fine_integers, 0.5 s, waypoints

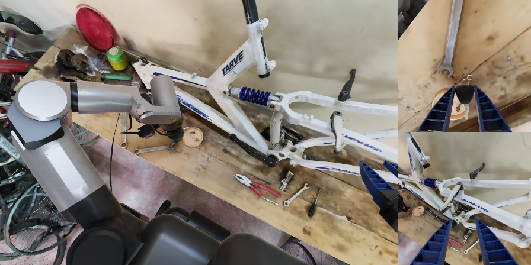R 344 -174 439, 67 36 -64, 47 -88 -1, 41. L 317 296 47, -3 3 -100, 62 78 0, 34. Camera 148 96 809, 27 14 -95, 46 -89 0
34439,-17428,43938,-25952,-6408,-12042,4110,31690,29644,4741,-10198,-29284,-268,3374

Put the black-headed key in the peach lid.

46864,-10800,43095,-31546,-3068,-11166,4073,34014,23023,4730,-8109,-30553,153,2084
